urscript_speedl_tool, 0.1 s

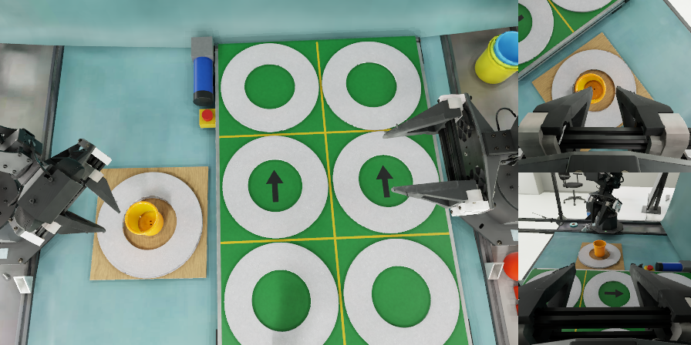R 173 496 159, -99 12 -6, -6 -2 100, 67. L -244 605 107, 48 82 -33, -58 1 -82, 29. Camera 769, -1 96 28, 100 1 0

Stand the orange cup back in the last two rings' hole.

halt
